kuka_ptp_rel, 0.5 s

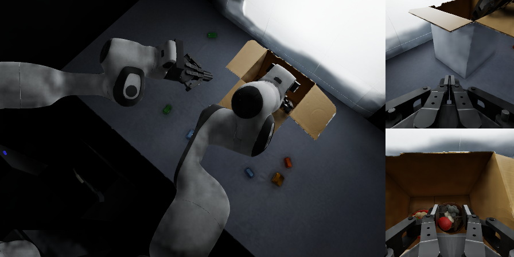R joints 29 73 -26 -45 9 149 -21, 892 -10 129, 61 -6 -79, -6 -100 3, 35. L joints 53 78 -63 -95 24 171 15, 799 201 114, 60 -60 -53, -71 -70 0, 1. Camera 420 -74 998, 23 21 -95, 66 -75 0

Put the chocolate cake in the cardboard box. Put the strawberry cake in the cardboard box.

R: PTP_REL {A1 -0.91, A2 0.70, A3 1.07, A4 1.88, A5 -1.05, A6 -1.17, A7 0.42}
R: GRIP(50.3)
L: PTP_REL {A1 -0.03, A2 -0.02, A3 0.00, A4 0.06, A5 -0.06, A6 -0.02, A7 -0.01}
L: GRIP(0.1)
